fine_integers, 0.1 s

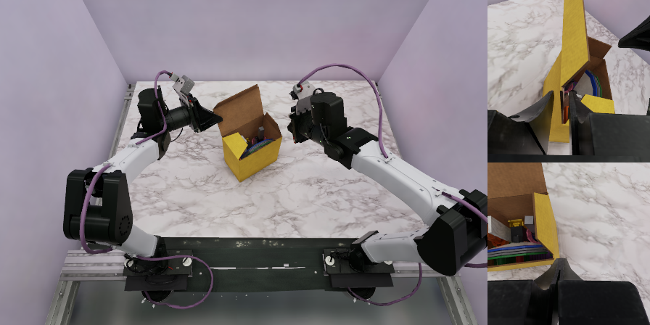R 362 -101 221, 77 38 -51, 45 -90 0, 0. L 393 125 234, 49 -86 -10, -77 -49 40, 17. Camera -107 49 848, 48 -1 -88, -1 -100 0
36191,-10139,22142,-24835,-5811,-14073,0,39349,12455,23375,17484,-5713,12291,1700

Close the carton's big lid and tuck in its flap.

39024,-8507,21852,-24028,-5265,-15610,0,39153,12066,23178,17457,-5908,12295,0
